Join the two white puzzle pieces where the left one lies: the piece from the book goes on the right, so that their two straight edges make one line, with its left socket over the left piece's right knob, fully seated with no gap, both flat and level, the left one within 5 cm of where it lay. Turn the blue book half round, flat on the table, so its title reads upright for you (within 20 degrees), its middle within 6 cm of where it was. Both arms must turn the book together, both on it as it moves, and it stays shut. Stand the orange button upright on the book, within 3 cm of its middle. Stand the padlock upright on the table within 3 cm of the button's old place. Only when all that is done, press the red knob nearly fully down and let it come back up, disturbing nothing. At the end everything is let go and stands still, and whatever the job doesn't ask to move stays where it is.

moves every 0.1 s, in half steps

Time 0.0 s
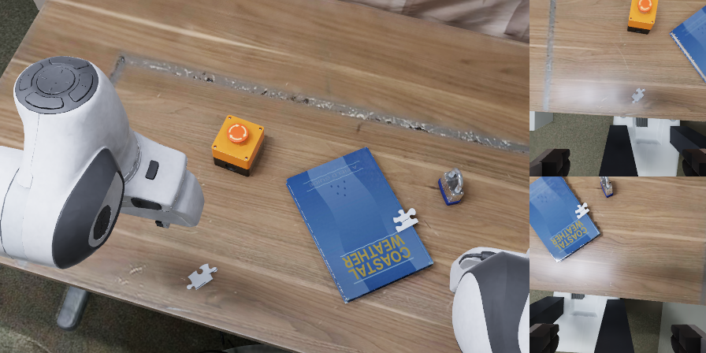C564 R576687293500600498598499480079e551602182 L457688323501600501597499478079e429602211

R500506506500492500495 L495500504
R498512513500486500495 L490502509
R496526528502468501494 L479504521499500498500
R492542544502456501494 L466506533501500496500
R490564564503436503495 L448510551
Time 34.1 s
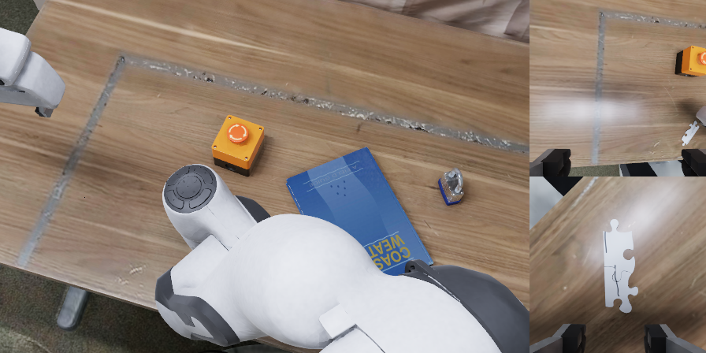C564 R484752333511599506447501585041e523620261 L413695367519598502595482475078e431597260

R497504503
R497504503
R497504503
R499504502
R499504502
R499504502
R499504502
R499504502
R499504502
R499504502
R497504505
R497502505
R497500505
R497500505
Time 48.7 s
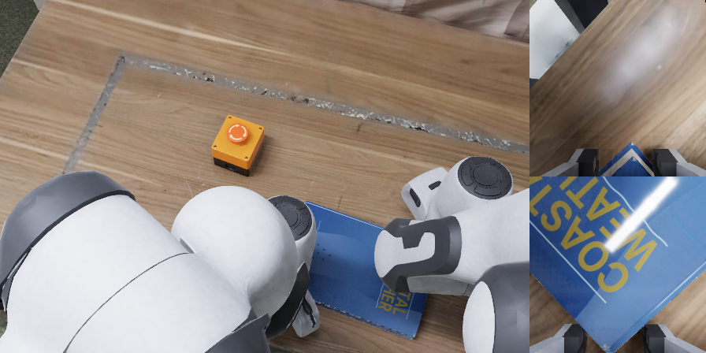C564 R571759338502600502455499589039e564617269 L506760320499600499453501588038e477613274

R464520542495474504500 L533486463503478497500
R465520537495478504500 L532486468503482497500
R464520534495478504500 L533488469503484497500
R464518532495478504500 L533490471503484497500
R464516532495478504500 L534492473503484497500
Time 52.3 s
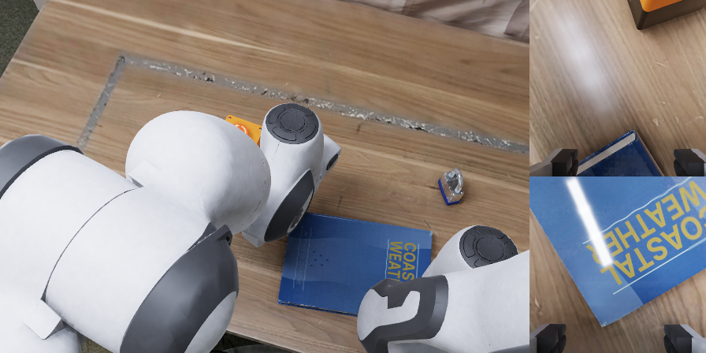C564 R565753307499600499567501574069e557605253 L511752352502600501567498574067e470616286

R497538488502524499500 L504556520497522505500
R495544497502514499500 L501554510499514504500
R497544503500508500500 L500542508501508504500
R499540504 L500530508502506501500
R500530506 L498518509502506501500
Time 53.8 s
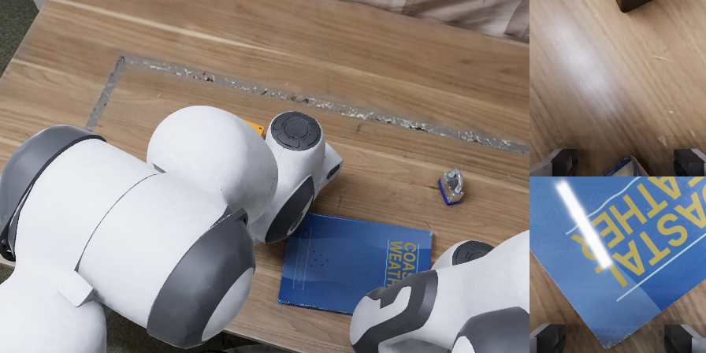C564 R565760306499600500573501568069e558610260 L511761354500600500573500568067e472622292

hold
R499496498
R499496498
R499496498
R499496498
R499496498
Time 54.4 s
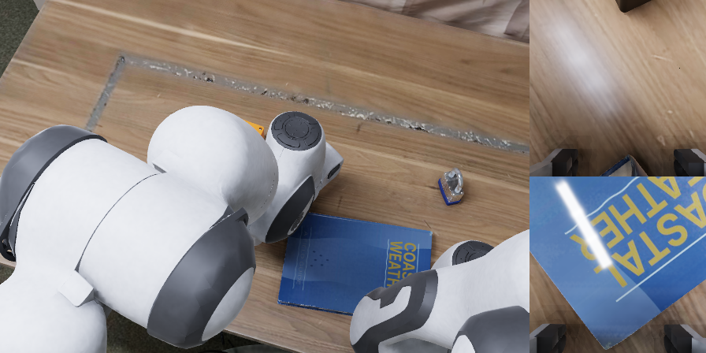C564 R565760306499600500573501568069e558610260 L511761354500600500573500568067e473622292

R499496498
R499496498
R499496498
R499496498
R499496498
R499496498
R499496498
R499496496
R499498496
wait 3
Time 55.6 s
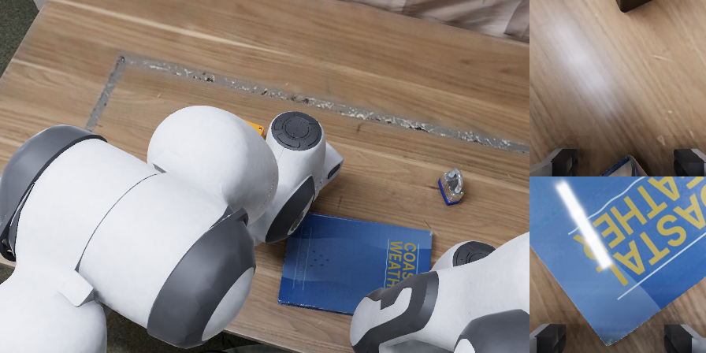C564 R565759306499600500573500568069e558609259 L511761354500600500573500568067e473622292

hold
hold
R495506510499500498477 L502496491500500500477
R491510519499500498477 L506492484500498500477
R497510526499496498490 L499492477500496500488
R505508532500492500510 L493490471500492500509
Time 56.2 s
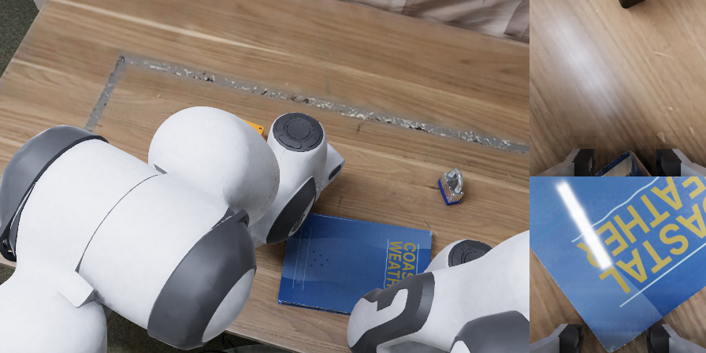C564 R563759307500600501572500569045e557609259 L512761353500600500572500569043e473621291

R515510535498486501500 L486492467500486500500
R521512536498480499500 L482492466500480500500
R523514537496476499500 L479492464500478500500
R527514540496474499500 L478494461500476500500
R525514543496474501500 L479494458500474500500
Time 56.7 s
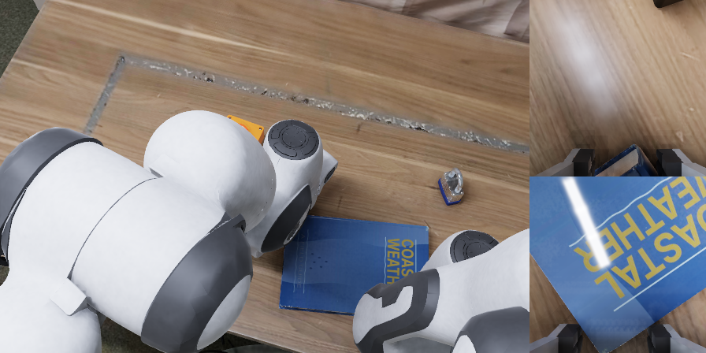C564 R565758310500600501564499577045e558610260 L509760350500600500564500577043e472620290

R526514545498472501500 L479496456500474500500
R524516545498472501500 L480496454498474501500
R522516546496472501500 L482498453498474501500
R520516546496472501500 L481498451498472499500
R518516547496472501500 L484498453499472498500
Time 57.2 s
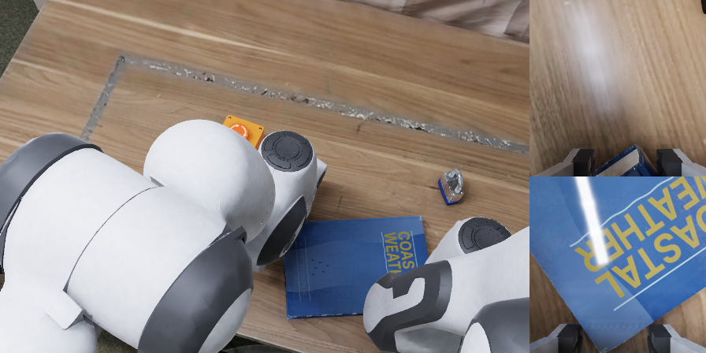C564 R568758315501600501551499586045e560611261 L507760345500600500551500586043e472618287

R516516547496472501500 L483498451499472498500
R512518549496472501500 L485498450500474500500
R512518549496472501500 L488498451498474501500
R510518549496472501500 L487498450498474501500
R508518550497472503500 L490498451498474501500
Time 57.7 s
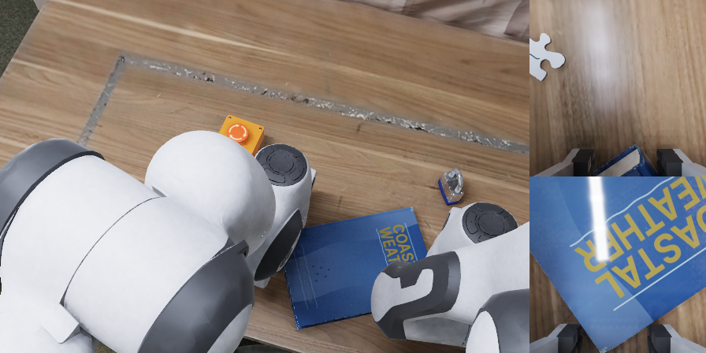C564 R570758320501600501537499593045e562612263 L505760340500600500536500593043e473616284

R507518550497472503500 L492498450500474500500
R507518550497472503500 L493498450499474498500
R505518551496472501500 L493496450499474498500
R503518551496472501500 L495496449499474498500
R500518550496472501500 L495496449498474501500
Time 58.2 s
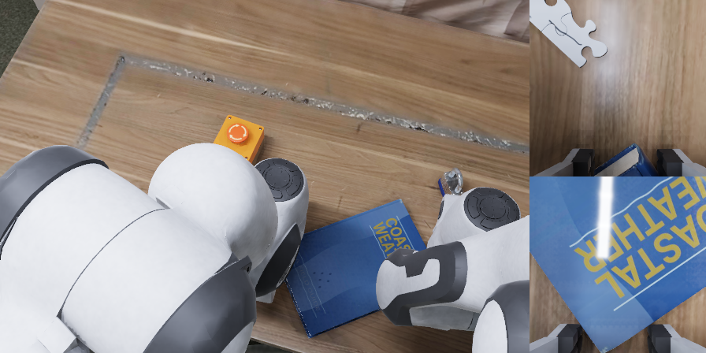C564 R571758325501600501522499598046e564613264 L504760335500600500521500598044e474615282

R500518550497472503500 L498496451498474501500
R498518551497472503500 L500498450500474500500
R498518551497472503500 L500498452500472500500
R496518549497472503500 L502498451499472498500
R494518550497472503500 L502498451499474498500
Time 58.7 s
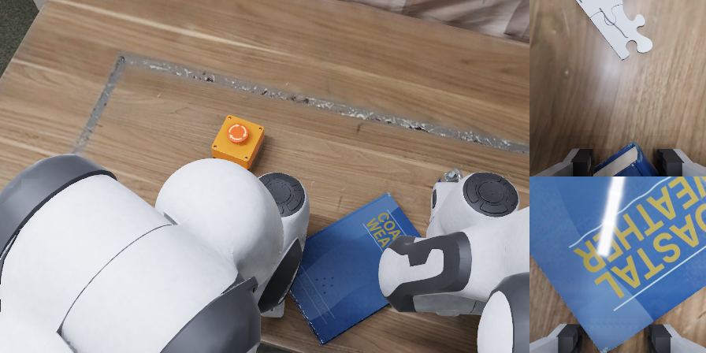C564 R572758331501600501507499600046e565615266 L504760329500600500505500600044e475614279

R491518548496470501500 L502498451500474500500
R491518548496470501500 L504496451500474500500
R489518547497472503500 L507496452500474500500
R489518547497472503500 L507498454499476498500
R489518547497472503500 L508498458499476498500
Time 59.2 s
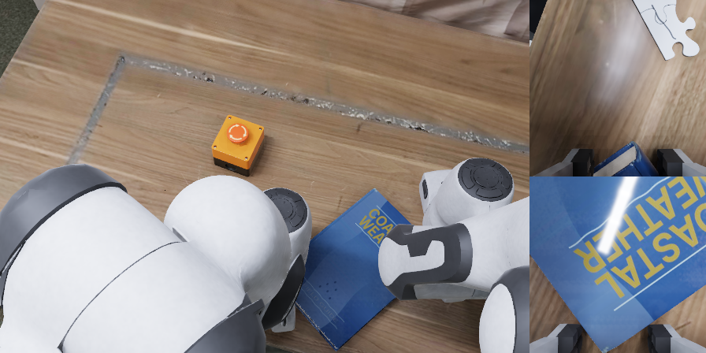C564 R571758336501600502491499600046e566616268 L505760324499600500490500599044e476613276

R489520547497474503500 L510498462499476498500
R489520547495476504500 L511500466500478500500
R488520545494476502500 L514500469502478499500
R489520547494476502500 L514500471502480499500
R486520546497478503500 L513500473501480498500
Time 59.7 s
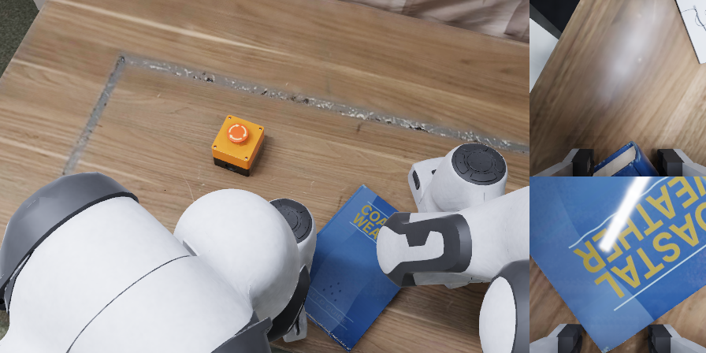C564 R570758342502600501477499597046e567618270 L506760320499600500477500597044e477613274

R486520546497478503500 L513500475501480498500
R486520546497478503500 L514502477499480498500
R486520546497478503500 L516502476500480500500
R486520546495478504500 L516502476500480500500
R486520546495478504500 L517502478500480500500
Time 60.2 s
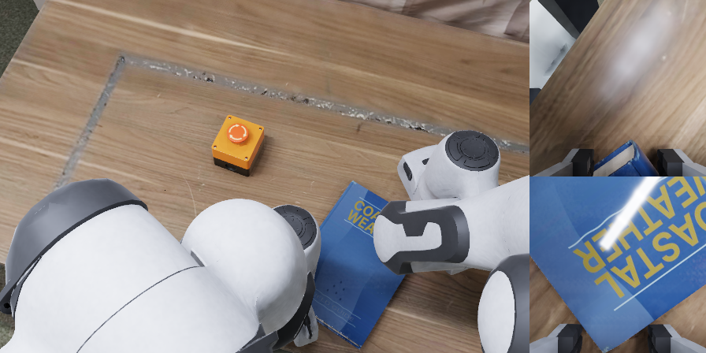C564 R568758347502600501466499594046e567620271 L508760318500600500465500594044e479613272

R486520546495478504500 L517504480500482500500
R485520546497478503500 L518504482500482500500
R486520544497480503500 L518504484500480500500
R486520544497480503500 L519506486500480500500
R486520544495480504500 L521506487500480500500
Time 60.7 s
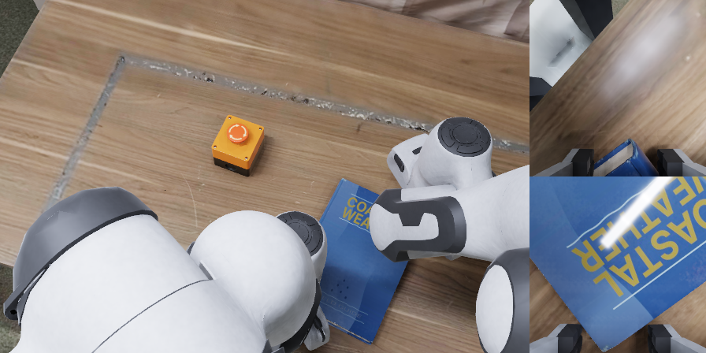C564 R566758352502600502456499590046e568622273 L510760316500600500455500589044e480613270

R486520544495478504500 L521508487500480500500
R484520544495478504500 L524508489500482500500
R484520544497478503500 L524508491500482500500
R484520544497480503500 L525510495498480501500
R486520544497480503500 L525510495498480501500
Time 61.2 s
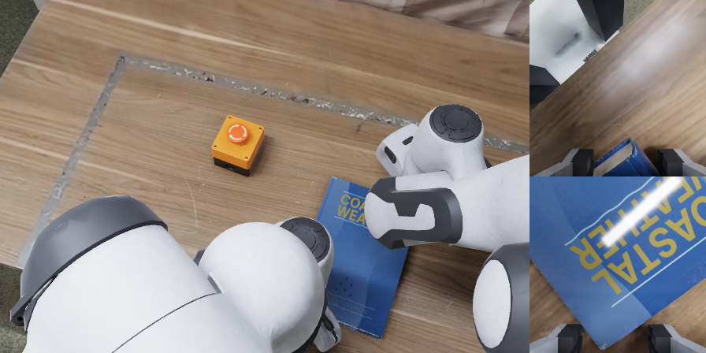C564 R564758357502600502446500584046e568625275 L512760315500600501445499584044e481613268

R485520542495480504500 L528510496498480501500
R483520542495478504500 L528510496498480501500
R483520542495480504500 L530510497498482501500
R484520538497480503500 L529510498498484501500
R487522535497484503500 L527510500498486501500
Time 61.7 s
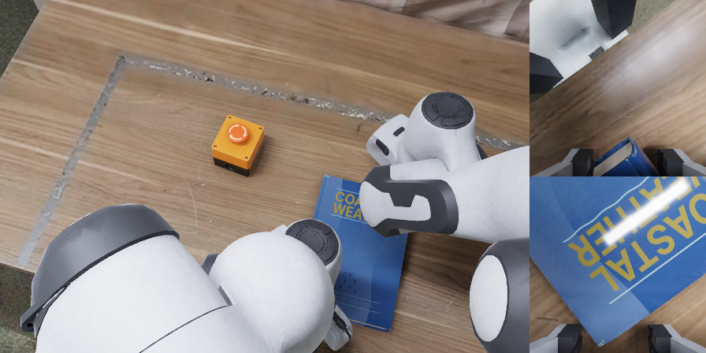C564 R562758362502600502438500579046e568627277 L514760314500600501438499578044e483613267

R488520531495484504500 L527508500498486499500
R488516529495486504500 L525506501498486499500
R486514529495486504500 L526504503498486499500
R489514526495488504500 L523504501498490501500
R492514521495490504500 L521506502498492501500
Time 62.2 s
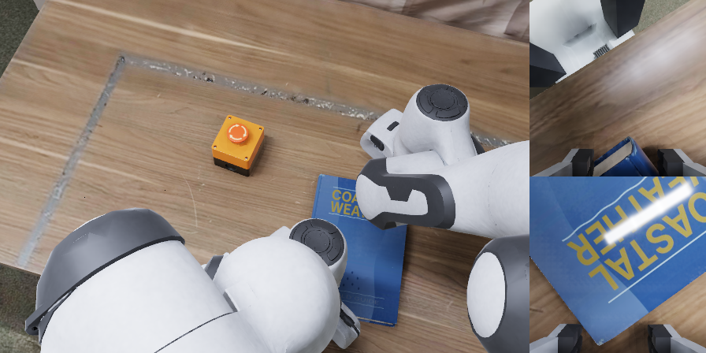C564 R561758365502600502433500574046e568629278 L516760314500600501432500574045e483614266

R494516516495494504500 L520506503
R496516514497494503500 L518506503
R495516512497496503500 L516506504
R497516511495496504500 L516508504
R497514509497496503500 L514508504
